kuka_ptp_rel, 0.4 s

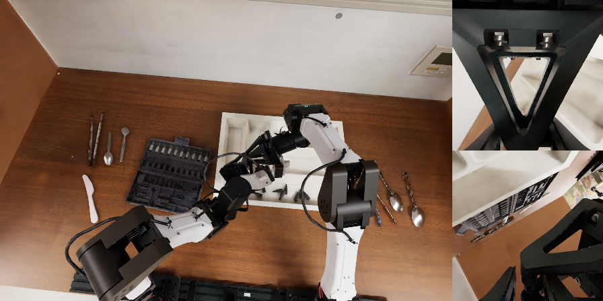R joints 13 136 111 -82 -65 105, 374 -9 136, -32 86 -40, -86 -8 51, 22. L joints -46 98 38 40 -30 42, 367 -5 135, 92 -23 -32, -39 -54 -74, 33. Camera 58 35 845, 43 3 -90, 10 -99 2

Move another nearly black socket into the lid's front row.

R: PTP_REL {A1 -3.26, A2 -1.00, A3 2.21, A4 -5.83, A5 6.27, A6 -5.31}
R: GRIP(23.5)
L: PTP_REL {A1 4.16, A2 -5.70, A3 -0.91, A4 -10.83, A5 6.76, A6 1.43}
L: GRIP(27.8)
